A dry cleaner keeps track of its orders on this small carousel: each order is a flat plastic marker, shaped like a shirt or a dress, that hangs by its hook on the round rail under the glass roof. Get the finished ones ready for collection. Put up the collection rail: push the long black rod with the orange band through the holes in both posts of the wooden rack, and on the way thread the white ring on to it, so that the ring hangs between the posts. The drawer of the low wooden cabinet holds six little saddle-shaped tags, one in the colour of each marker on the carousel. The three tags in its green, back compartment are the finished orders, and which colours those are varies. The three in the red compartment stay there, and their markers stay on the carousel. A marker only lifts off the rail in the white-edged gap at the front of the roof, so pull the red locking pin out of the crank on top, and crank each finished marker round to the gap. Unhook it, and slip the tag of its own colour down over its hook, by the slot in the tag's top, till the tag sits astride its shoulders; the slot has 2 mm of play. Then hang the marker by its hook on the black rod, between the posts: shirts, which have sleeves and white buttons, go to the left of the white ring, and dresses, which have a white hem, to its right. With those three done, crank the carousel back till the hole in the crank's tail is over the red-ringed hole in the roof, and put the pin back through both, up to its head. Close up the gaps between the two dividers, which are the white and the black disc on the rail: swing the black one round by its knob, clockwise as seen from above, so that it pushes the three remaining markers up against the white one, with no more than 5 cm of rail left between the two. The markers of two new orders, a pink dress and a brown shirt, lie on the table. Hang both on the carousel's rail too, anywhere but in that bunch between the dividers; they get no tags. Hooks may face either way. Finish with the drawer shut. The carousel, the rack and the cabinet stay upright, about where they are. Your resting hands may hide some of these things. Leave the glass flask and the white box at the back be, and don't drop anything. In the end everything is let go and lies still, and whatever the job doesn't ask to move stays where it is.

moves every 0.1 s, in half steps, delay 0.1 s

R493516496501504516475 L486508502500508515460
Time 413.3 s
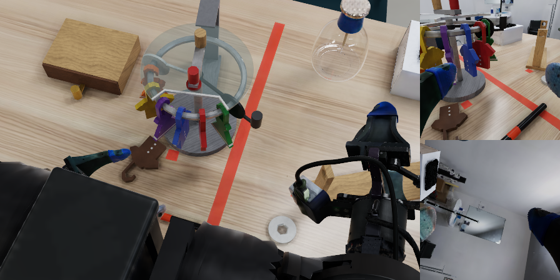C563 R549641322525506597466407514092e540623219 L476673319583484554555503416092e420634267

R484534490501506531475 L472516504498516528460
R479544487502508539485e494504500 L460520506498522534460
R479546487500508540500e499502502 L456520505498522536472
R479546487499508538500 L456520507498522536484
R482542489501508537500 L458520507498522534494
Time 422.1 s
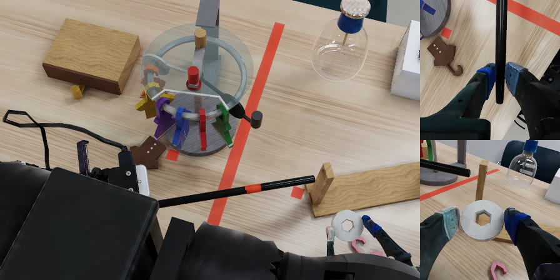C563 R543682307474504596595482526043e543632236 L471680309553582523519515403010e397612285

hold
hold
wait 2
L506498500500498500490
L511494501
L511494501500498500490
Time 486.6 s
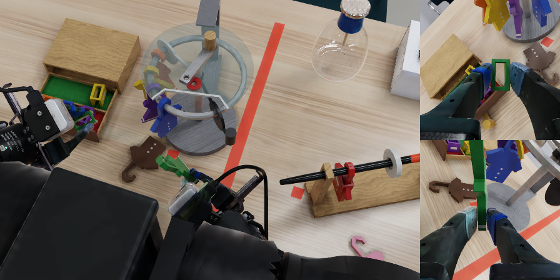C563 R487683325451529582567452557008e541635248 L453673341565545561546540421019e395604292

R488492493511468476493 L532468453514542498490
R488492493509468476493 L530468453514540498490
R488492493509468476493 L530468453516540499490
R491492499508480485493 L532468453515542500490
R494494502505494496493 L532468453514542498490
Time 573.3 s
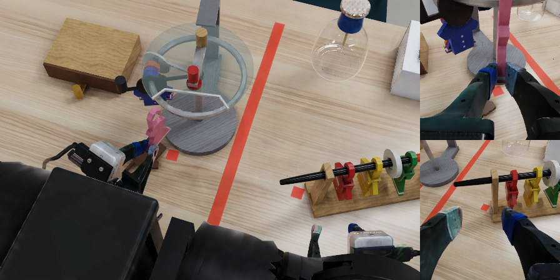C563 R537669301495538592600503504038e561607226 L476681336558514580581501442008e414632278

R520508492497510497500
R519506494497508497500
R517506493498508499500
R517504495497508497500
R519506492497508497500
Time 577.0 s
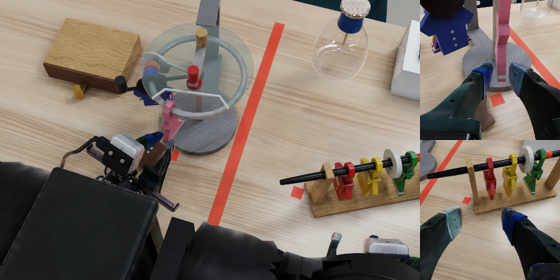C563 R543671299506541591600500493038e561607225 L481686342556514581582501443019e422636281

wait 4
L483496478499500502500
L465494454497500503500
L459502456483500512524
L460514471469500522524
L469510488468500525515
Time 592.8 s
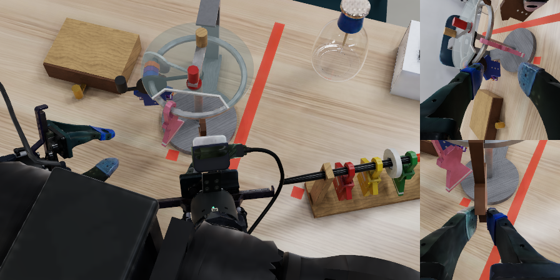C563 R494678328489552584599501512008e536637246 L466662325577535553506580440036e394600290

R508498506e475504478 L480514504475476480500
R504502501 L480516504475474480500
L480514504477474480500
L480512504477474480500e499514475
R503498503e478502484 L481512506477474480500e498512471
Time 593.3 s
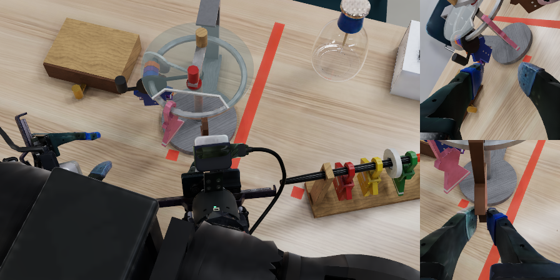C563 R494678329490552585599501512008e533638243 L461665327571533562533562429036e394603289

Re475502480 L479518498475474478500
R501504498 L477522494473476479500
R501502498 L478516503475474480500
L480512504475474480500
L482512503475476480500
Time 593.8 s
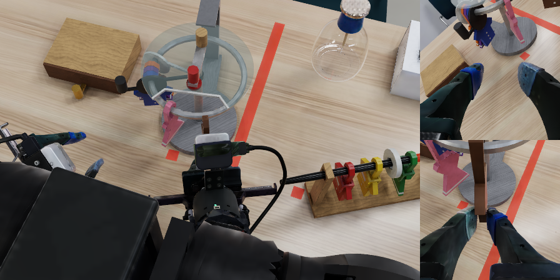C563 R495678329490551585599501511008e531638241 L456668328563535570558539429036e394605284

Re481500487 L480512504477476480500
Re479502487 L483512505480476481500e499506477
L484512503480478483500e499506477
L485510498483482486500
L485510498484484488500
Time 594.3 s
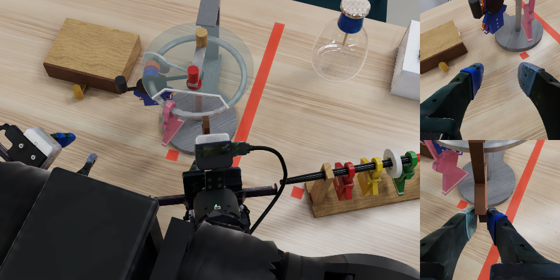C563 R495678329490551585599501511008e529638240 L453670329555538574575515436036e394606281

L484508503483482486500
L487508504485482486500
L494504502491490492500
Re489500493
Re490500495
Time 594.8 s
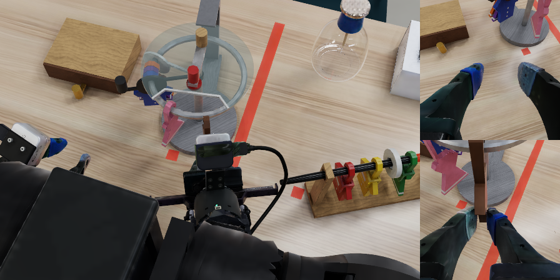C563 R495678329490551585599500511008e528638240 L450672329550542576583502444036e394606280

hold
hold
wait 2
R496510507
R494520514
R495518525
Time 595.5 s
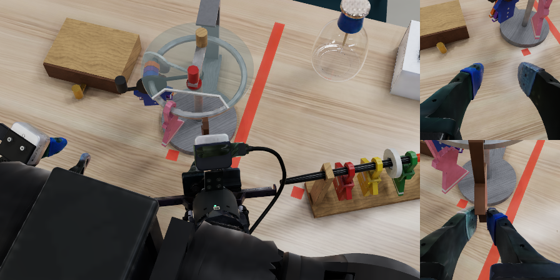C563 R494679329490552585599501511008e527638240 L450672329550542576583502445036e394606280

R498506534
R500498527
R500500521
R500504519
R500506519
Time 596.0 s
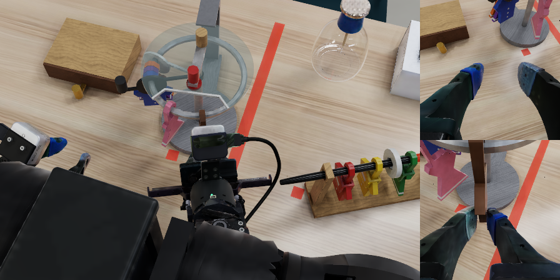C563 R493682334490552585599500512008e525639244 L450672329550542576583502445036e394606280

R502506512
R501508504
R501510502
R500512500
R500514500
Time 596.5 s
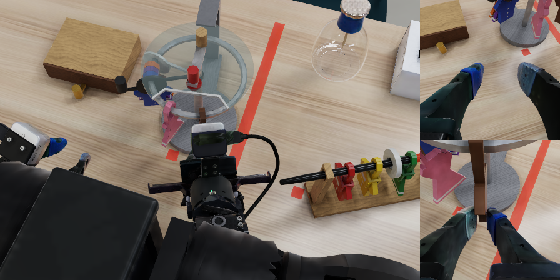C563 R493684336490552585599500511008e524640246 L450672329550542576583502445036e394606280

R500508500
R500506500e509500508
R502504499e510500505
hold
R504502499
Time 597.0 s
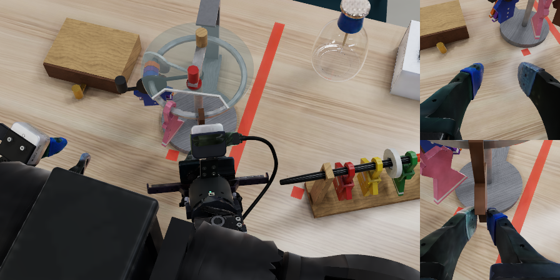C563 R493684336490551585599502511008e524640246 L450672329550542576583502445036e394606280

hold
R504502499
hold
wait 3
R500500500500500500514
R500500500500500500513
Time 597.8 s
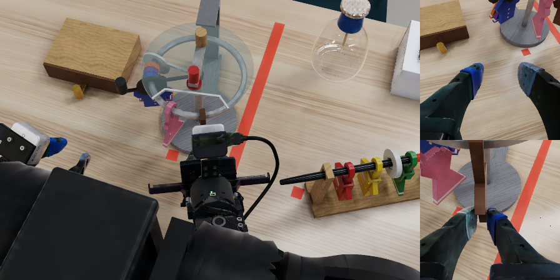C563 R493684336490551586599501511008e524640246 L450672329550542576583502445036e394606280

R500500500500500500510
hold
hold
hold
hold
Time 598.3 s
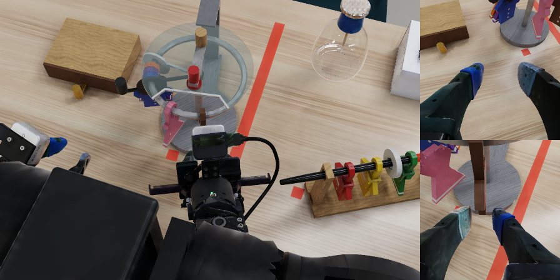C563 R493685336490551585599501511019e525640246 L450672329550542576583502445036e394606280

hold
R502486479
R505472456
R524472442497510503500
R541478442491520505500
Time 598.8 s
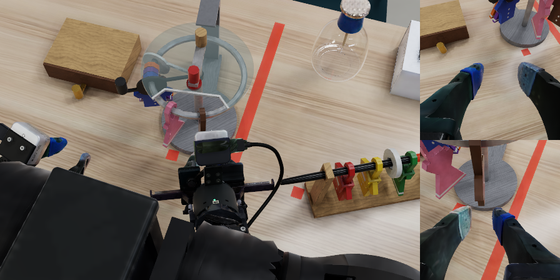C563 R495681331491551586600501510019e526639242 L450672329550542576583502445036e394606280

R531486465495514504500
R539488471495516504500e490488459
R555488467491524505500e482484453
R547492469491522505500
R544490472495518504500
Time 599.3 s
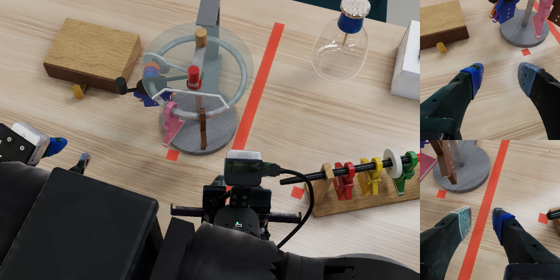C563 R506679322503557582600504494019e527635230 L450672329550542576583502445036e394606280

R557490466496518501500
R565490459494518502500e496474453
R563488460500510500500e499468450
R563488460506506498500
R561490460507502496500
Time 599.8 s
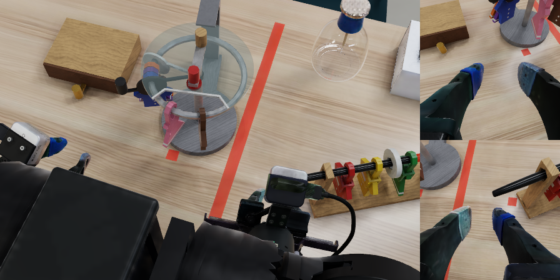C563 R519676313512558580598506481019e528629221 L450672329550542576583502445036e394606280

R563490460509496495500
R564488462513490494500
R560490463512490492500
R538496474506494494500
R531498478505494494500
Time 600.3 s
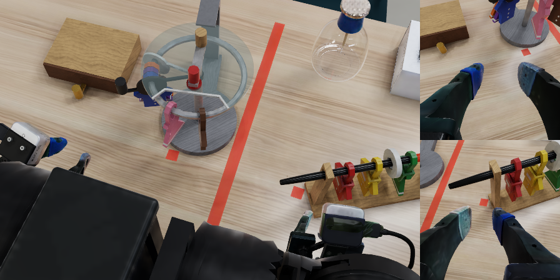C563 R533673305510550586599504486019e536619214 L450672329550542576583502445036e394606280

R530494480507494496500
R533498479507496496500
R524500482505496496500
R521498485503496497500
R517498488503496497500
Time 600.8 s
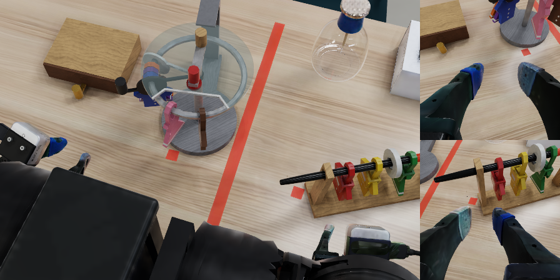C563 R539672301508545589600501490019e539615212 L450672329550542576583502445036e394606280

R515498489
R515498489504498499500
R516496491
R516500491501498498500
R509500495
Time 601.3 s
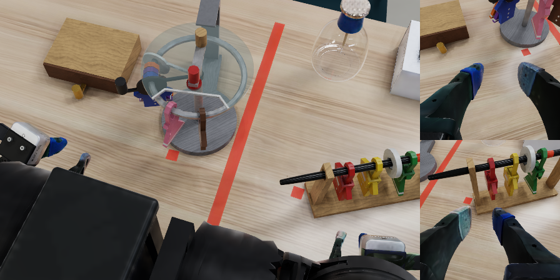C563 R543671299507542590600500492019e541613211 L450672329550542576583502445036e394606280

R503500497
hold
hold
hold
hold
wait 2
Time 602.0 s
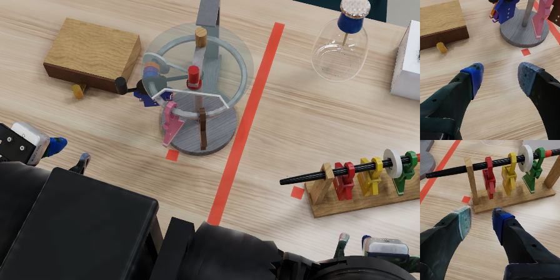C563 R543672298507542590600500493019e541612211 L450672329550542576583502445036e394606280

hold
hold
hold
hold
hold
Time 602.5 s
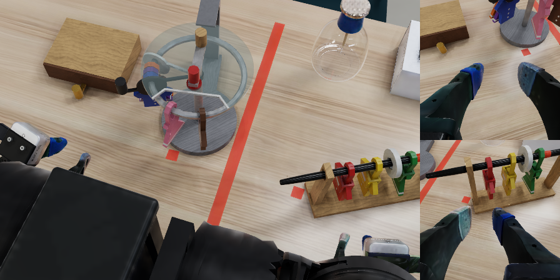C563 R543671298507542590600500493019e541612211 L450672329550542576583502445036e394606280

hold
hold
hold
hold
hold
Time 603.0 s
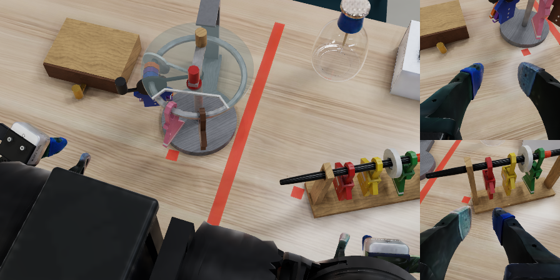C563 R543671298507542590600500493019e541612211 L450672329550542576583502445036e394606280

done
